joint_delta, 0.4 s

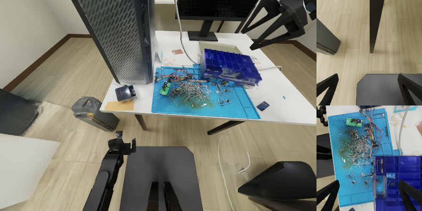R joints -88 59 70 -92 -107 42 88, 533 -249 223, 10 44 -89, 98 -21 0, 99. L joints -37 -5 0 111 4 1 -33, 309 222 -233, 65 0 -76, -1 -100 0, 99. Torso joints 120. Base. Camera 220 27 349, 50 0 -87, 0 -100 0

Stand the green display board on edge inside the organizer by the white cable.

B517504500
